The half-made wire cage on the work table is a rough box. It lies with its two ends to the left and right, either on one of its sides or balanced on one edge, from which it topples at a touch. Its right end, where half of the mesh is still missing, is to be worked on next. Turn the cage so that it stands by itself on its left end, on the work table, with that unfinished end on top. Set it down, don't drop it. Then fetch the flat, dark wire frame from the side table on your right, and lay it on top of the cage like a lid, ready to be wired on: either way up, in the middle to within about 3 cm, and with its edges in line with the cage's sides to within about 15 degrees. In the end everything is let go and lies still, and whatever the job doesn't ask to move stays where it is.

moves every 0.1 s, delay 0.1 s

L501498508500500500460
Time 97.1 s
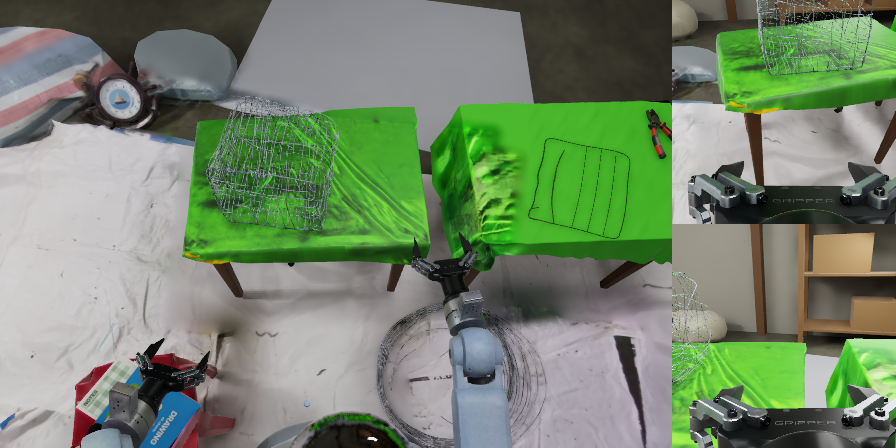C565 R554775375486525596599500514103e568772214 L420780312522559577597497475104e430739167

L502496516500500500460
L508491530501500500460e470510519
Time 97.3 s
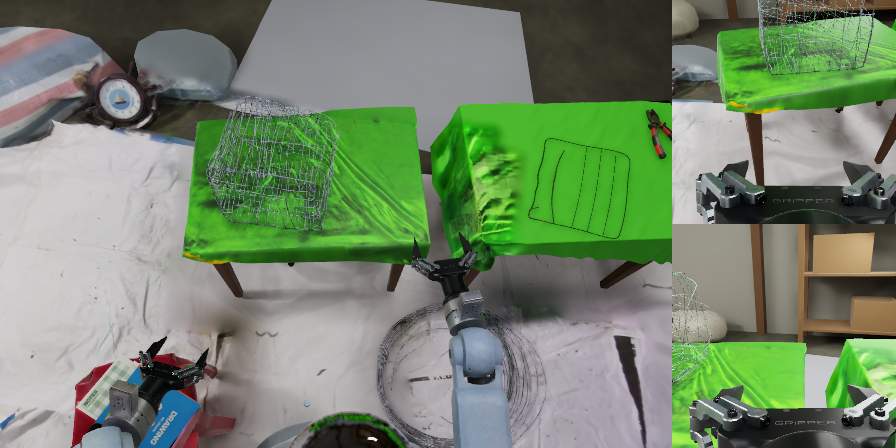C565 R554775375486525596599500514103e568772214 L420780315522560577597497475076e427741170

L512489538502500500464e465514526
L523487545505501499477
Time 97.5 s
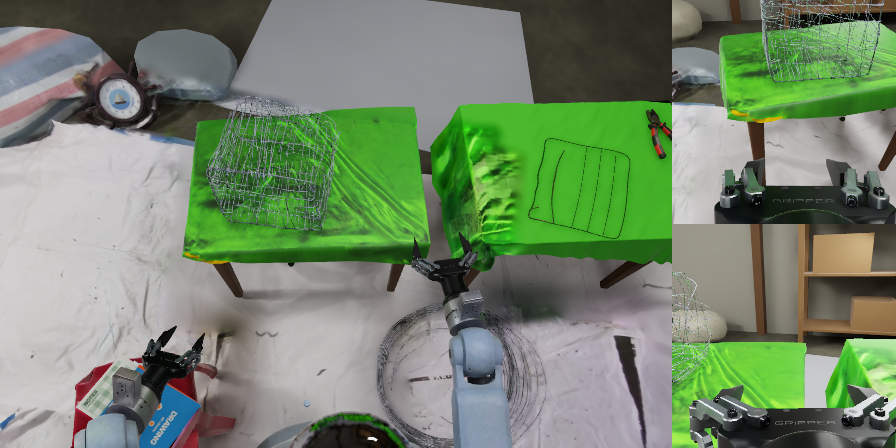C565 R554775375486525596599500514103e568772214 L422778322521559578597497476054e422744175

L529485549508499498487
L535485549508499497500
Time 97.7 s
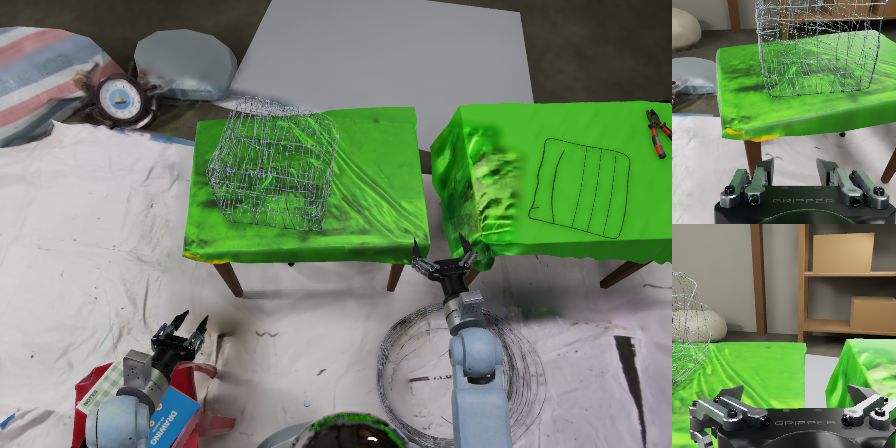C565 R554775375486525596599500514103e568772214 L427775332520554582597498478042e417749181

L540487546508500498500e481520537
L542489544508500498500
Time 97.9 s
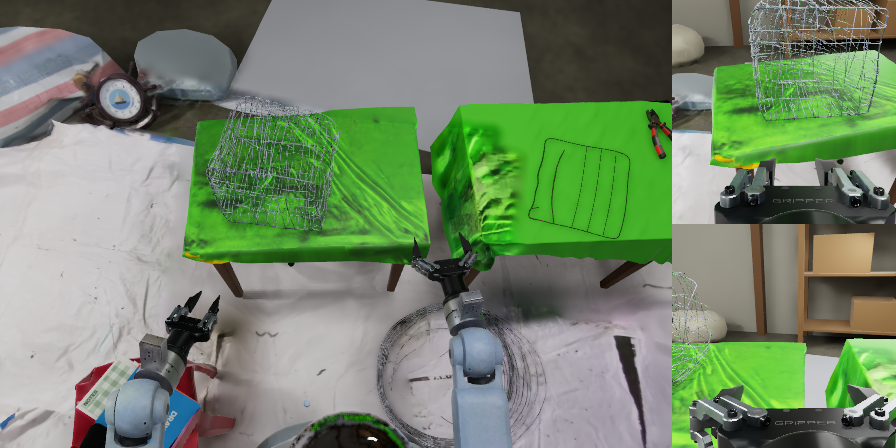C565 R554775375486525596599500514103e568772214 L434772341520550584598498479041e415753189

L545489543508500497500
L545489542509499497500e506525540
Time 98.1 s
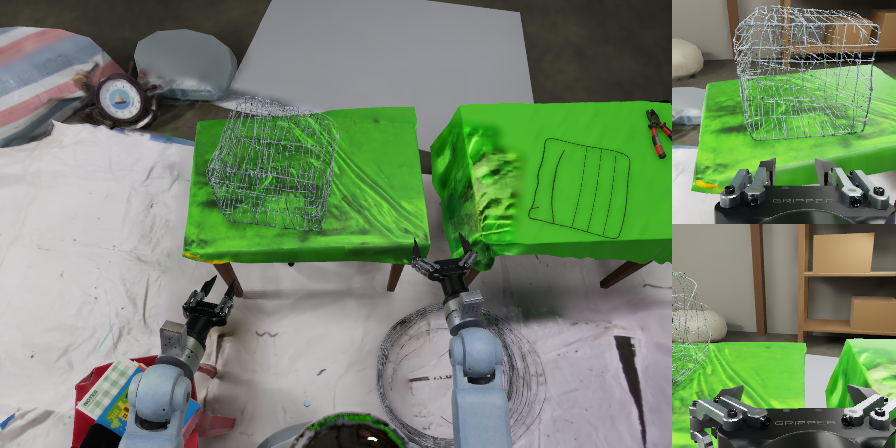C565 R554775375486525596599500514103e568772214 L442770349520545587598498479041e415758196

L546489541509499497500e505521540
L543494535508499498500
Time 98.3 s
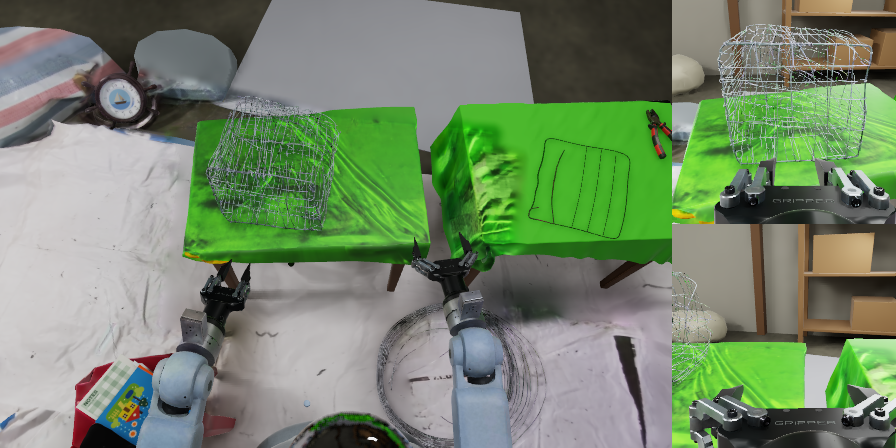C565 R554775375486525596599500514103e568772214 L450768357519539590598497481041e418763204

L536495532508499498500
L527499525506499498500e503509524
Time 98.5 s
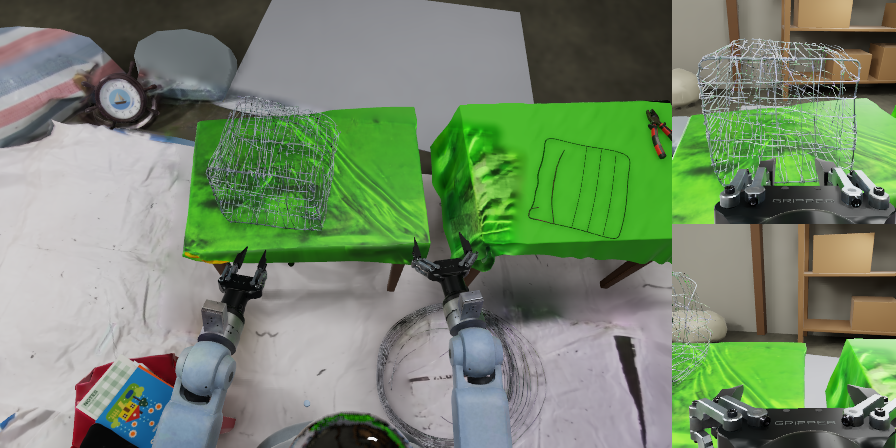C565 R554775375486525596599500514103e568772214 L458767364518533593598497482041e420766210

L519500521505499498500e496505520
L512502515503500499500
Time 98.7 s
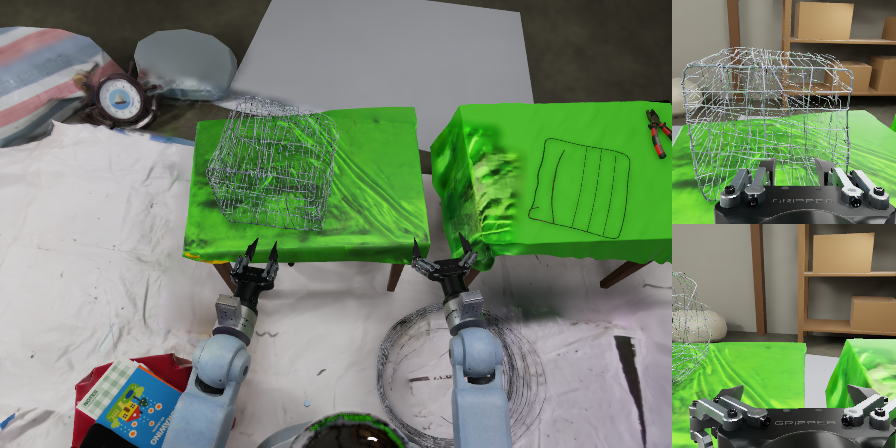C565 R554775375486525596599500514103e568772214 L462766368518529594598496483041e421768214

L507503510
L502501505
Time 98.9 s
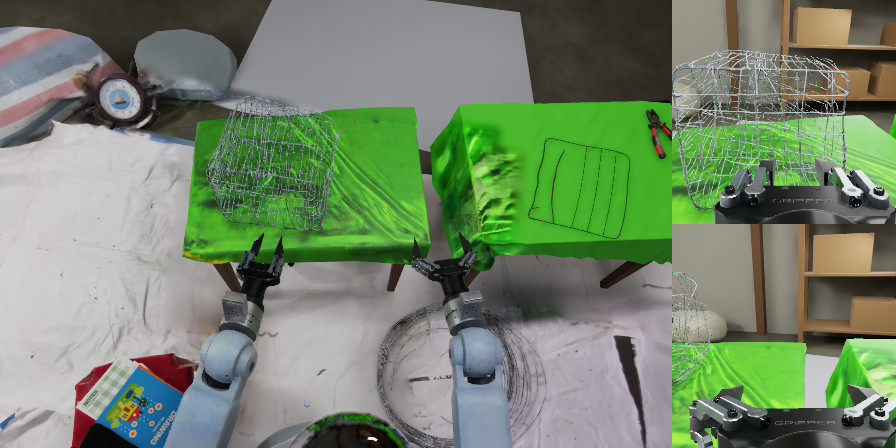C565 R554775375486525596599500514103e568772214 L463767370518528594598496483041e420768216

L501500502e494499503
Le493498502
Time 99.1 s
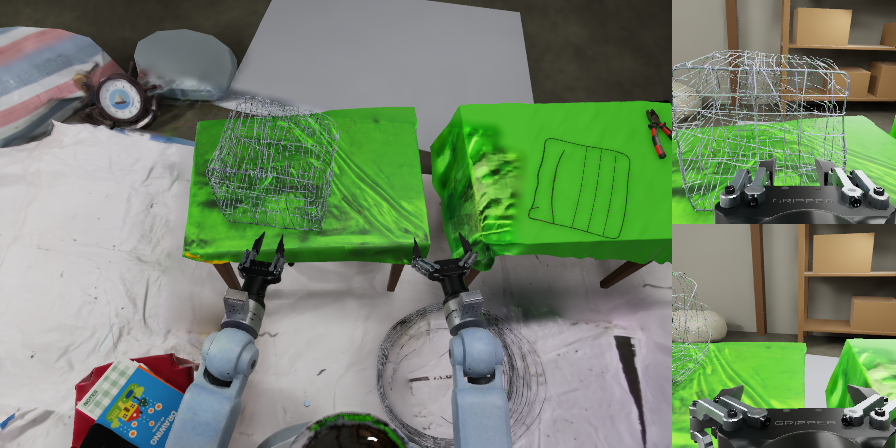C565 R554775375486525596599500514103e568772214 L463767370518528594598496483041e420768216

hold
hold
